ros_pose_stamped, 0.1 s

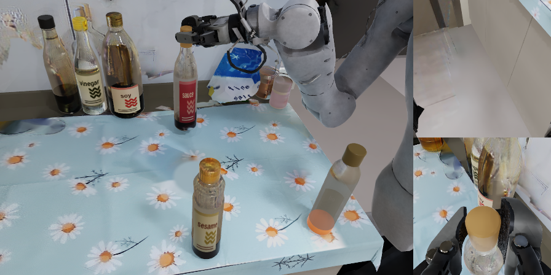R 533 -264 263, 84 -46 -28, -48 -88 0, 28. L 356 451 180, 90 -36 -25, -37 -93 2, 121. Camera 633 402 546, -19 -74 -65, -98 20 6
right_pose: {position: {x: 0.5329, y: -0.2644, z: 0.2628}, orientation: {x: 0.774, y: -0.196, z: 0.583, w: 0.149}}
right_gripper: {position: 0.0281}
left_pose: {position: {x: 0.3558, y: 0.4513, z: 0.1796}, orientation: {x: 0.779, y: -0.142, z: 0.598, w: 0.121}}
left_gripper: {position: 0.1206}

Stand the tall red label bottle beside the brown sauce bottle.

right_pose: {position: {x: 0.5710, y: -0.2987, z: 0.2692}, orientation: {x: 0.761, y: -0.232, z: 0.579, w: 0.176}}
right_gripper: {position: 0.0000}
